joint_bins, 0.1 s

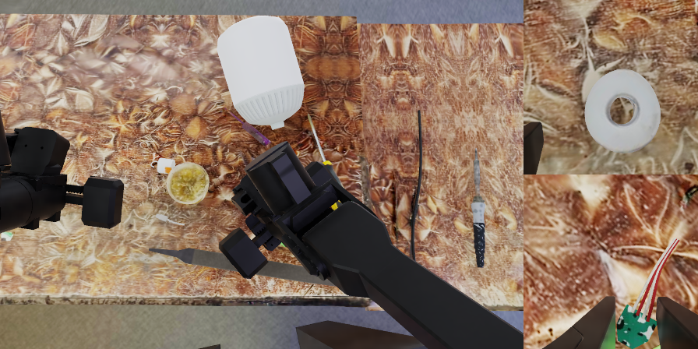R joints 26 89 48 -21 -2 -4, 310 -72 52, 39 23 -89, 51 -86 0, 14. L joints -2 97 68 -37 8 16, 389 195 99, 39 -15 -91, -34 -94 1, 74. Camera 172 -36 636, 33 -7 -94, -20 -98 0

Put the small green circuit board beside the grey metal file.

131 126 126 125 119 108 0 128 128 128 128 128 128 220
